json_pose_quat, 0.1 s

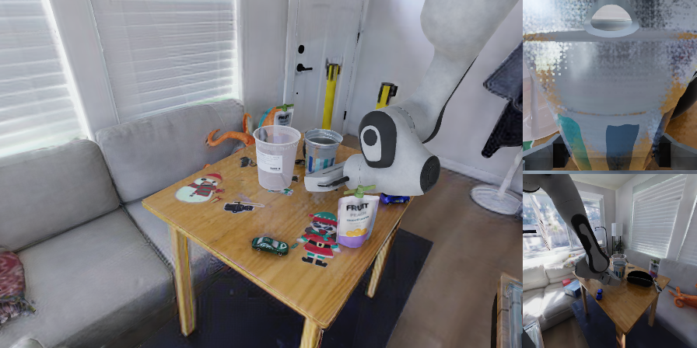R 584 -58 31, 85 -31 -43, -35 -94 -1, 69. Camera 332 592 431, 49 -71 -52, -82 -57 1
{"arm": {"position": [0.584, -0.058, 0.031], "rotation": [0.091, 0.832, -0.150, 0.526], "gripper": 0.069}}

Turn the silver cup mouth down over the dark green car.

{"arm": {"position": [0.580, -0.055, 0.065], "rotation": [0.092, 0.832, -0.150, 0.527], "gripper": 0.067}}
